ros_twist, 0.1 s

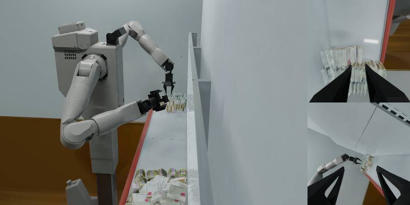R 418 -72 271, 53 85 2, 35 -20 -91, 83. L 428 386 148, 0 -15 -99, -100 0 0, 35. Camera 547 -1812 876, -10 93 -34, 99 11 0

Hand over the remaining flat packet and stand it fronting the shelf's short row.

finished: true
